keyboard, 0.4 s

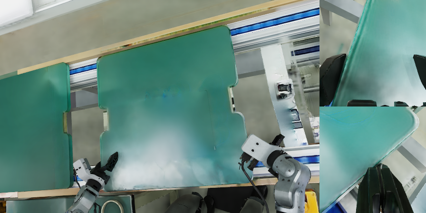R -48 830 15, -60 66 45, 59 -2 81, 0. L -517 818 -44, 6 69 72, 86 -41 32, 82. Camera 833, -37 92 14, 93 37 0

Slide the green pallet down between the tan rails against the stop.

R> d8 w7 L> d8
